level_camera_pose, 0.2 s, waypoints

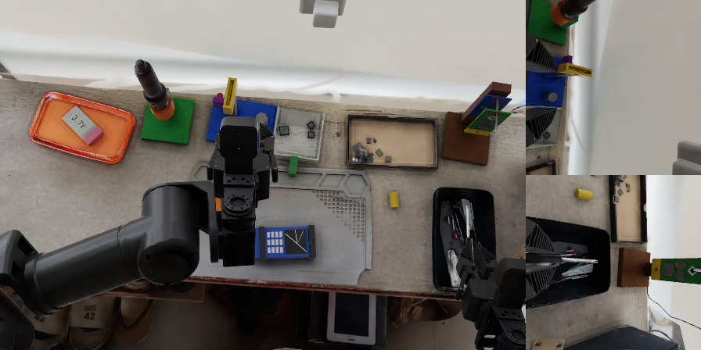R 377 1056 134, 6 67 74, 100 1 -8, 13. L -26 899 312, 3 62 78, 100 0 -4, 39. Camera 1155, 0 97 26, 100 0 0
R594764283506567574600501492013 L493725328503562578600500496039

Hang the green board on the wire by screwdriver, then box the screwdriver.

R594768283505567574600500492000 L493725328503562578600500496040
